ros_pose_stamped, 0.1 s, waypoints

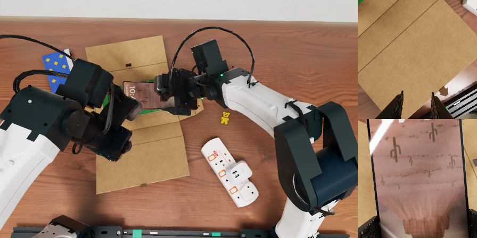R 380 48 121, 16 75 -64, 94 8 32, 78. L 209 134 207, 10 -28 -95, -51 -84 19, 27. Camera 43 1 750, 39 1 -92, 2 -100 -1
right_pose: {position: {x: 0.3804, y: 0.0482, z: 0.1214}, orientation: {x: -0.565, y: -0.708, z: -0.378, w: 0.190}}
right_gripper: {position: 0.0777}
left_pose: {position: {x: 0.2085, y: 0.1336, z: 0.2070}, orientation: {x: 0.955, y: -0.256, z: 0.087, w: 0.123}}
left_gripper: {position: 0.0268}

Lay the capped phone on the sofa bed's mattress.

right_pose: {position: {x: 0.3994, y: 0.0738, z: 0.1136}, orientation: {x: -0.574, y: -0.740, z: -0.314, w: 0.157}}
right_gripper: {position: 0.0369}
left_pose: {position: {x: 0.1799, y: 0.1396, z: 0.1831}, orientation: {x: 0.928, y: -0.358, z: 0.105, w: 0.018}}
left_gripper: {position: 0.0263}
